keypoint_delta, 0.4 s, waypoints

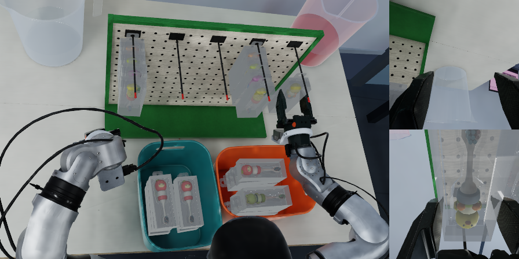R 395 701 434, -10 -9 99, -100 1 -10, 48. L -40 764 298, -20 89 42, -90 -1 -43, 61. Camera 978, 21 89 41, 97 -23 0

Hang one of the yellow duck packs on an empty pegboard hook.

R495499572466501496547501505 L500500500504500502496500498
